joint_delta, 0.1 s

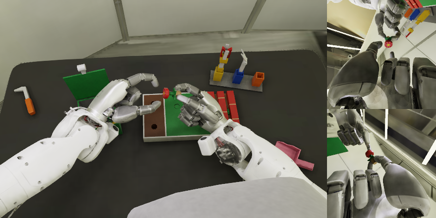R joints 37 -25 33 75 -25 9 21, 496 20 209, 6 82 57, -82 -29 50, 13, tips -46 -80 194, -43 -99 194, -28 -73 100, -8 -77 94, 10 -85 84. L joints 68 -56 1 93 -56 -25 25, 489 79 224, 13 -95 -29, 97 7 22, 38, tips -52 69 196, -50 116 194, -28 77 99, -7 79 94, 11 86 83. Camera 174 71 766, 45 -2 -89, -4 -100 0

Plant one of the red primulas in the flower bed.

R500500500500500500500487t500500500l500500500 L497512500490502498505504t500500500i500500500
